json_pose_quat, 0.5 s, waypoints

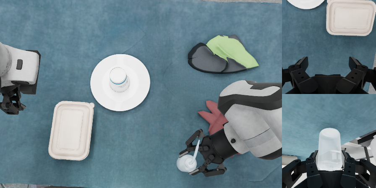R 163 -166 63, -40 67 -63, -86 -51 0, 46. L 337 285 209, -1 5 -100, -100 1 1, 85. Camera 152 -24 889, 25 0 -97, 2 -100 0
{"right": {"position": [0.163, -0.166, 0.063], "rotation": [0.212, -0.784, 0.448, 0.374], "gripper": 0.046}, "left": {"position": [0.337, 0.285, 0.209], "rotation": [0.015, -0.703, 0.711, 0.024], "gripper": 0.085}}

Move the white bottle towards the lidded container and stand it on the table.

{"right": {"position": [0.163, -0.166, 0.072], "gripper": 0.006}, "left": {"position": [0.357, 0.306, 0.218], "rotation": [0.002, -0.712, 0.702, 0.004]}}
